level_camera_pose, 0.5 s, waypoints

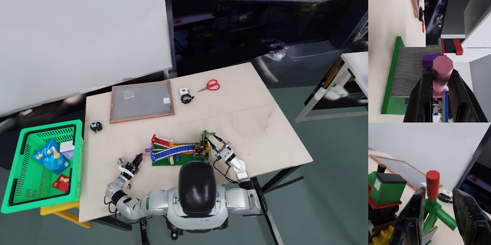R 114 947 466, -68 -18 71, 71 -42 57, 30. L -243 1023 414, 50 -1 87, 0 -100 -1, 14. Camera 1095, -2 86 51, 100 2 0
R529737366432482571571458557030 L439756353550499587500400499014

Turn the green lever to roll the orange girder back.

R527737366431481570570458558030 L439756353550499587499400499000
